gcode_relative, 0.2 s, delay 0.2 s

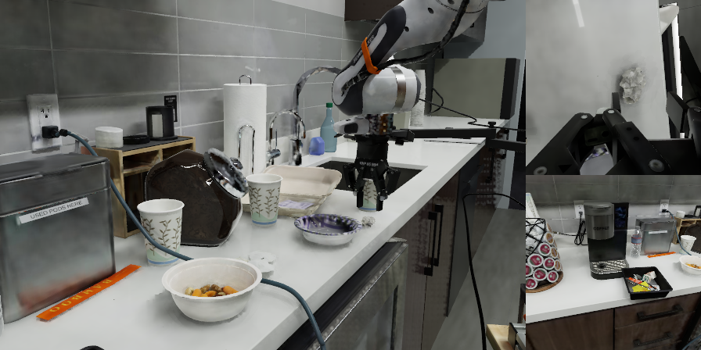R 326 -517 55, -1 2 -100, -85 52 2, 49. Camera 380 620 372, 17 -96 -21, -98 -18 0

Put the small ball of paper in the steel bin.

G91 G1 X0.0 Y0.2 Z-5.0 A0.0 B0.0 C0.0 S49.1
